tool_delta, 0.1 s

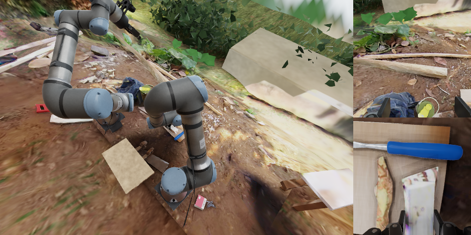R -40 1201 639, -5 100 -8, -64 -9 -76, 41. L -242 653 954, 35 87 33, 70 -1 -71, 87. Camera 1264, 0 86 51, 100 0 0

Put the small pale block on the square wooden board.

R500499514500500500460
